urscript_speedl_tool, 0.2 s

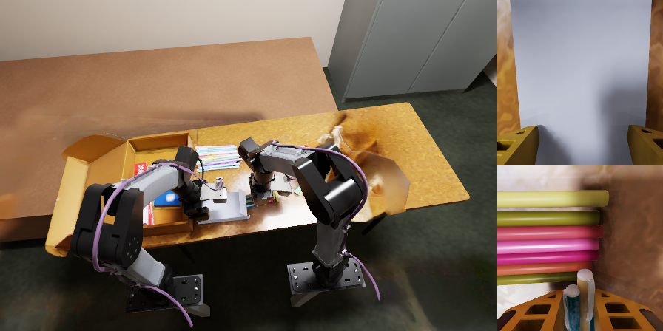R 16 829 395, -7 100 -4, 13 -3 -99, 16. L -155 813 360, 31 95 2, 9 -1 -100, 60. Camera 854, -2 85 53, 100 2 0

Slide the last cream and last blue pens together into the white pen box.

speedl(in_tool([-0.021, -0.006, 0.007, -0.02, -0.04, -0.06]), a=5) # right
rq_move(224) # right
speedl(in_tool([0.000, 0.000, 0.000, 0.00, 0.00, 0.00]), a=5) # left
rq_move(89) # left
